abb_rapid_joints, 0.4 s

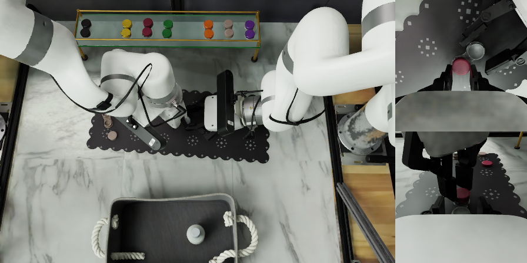R joints -7 24 -28 172 66 180, 41 -43 25, 1 94 -34, 100 -1 0, 46. L joints 4 24 -63 0 35 137, 33 2 30, 0 0 -100, -68 -73 0, 28. Camera -340 -81 978, 34 1 -94, 1 -100 -1
T_ROB_R: MoveAbsJ [-7.2,23.7,-28.3,172.5,65.5,180.5], vmax, fine, tool0;
T_ROB_R: g_MoveTo 45.5;
T_ROB_L: MoveAbsJ [3.9,24.1,-62.9,-0.3,35.4,137.2], vmax, fine, tool0;
T_ROB_L: g_MoveTo 27.6;

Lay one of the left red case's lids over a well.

T_ROB_R: g_MoveTo 15.7;
T_ROB_L: MoveAbsJ [3.9,24.8,-62.9,-0.3,34.7,137.2], vmax, fine, tool0;
T_ROB_L: g_MoveTo 22.1;
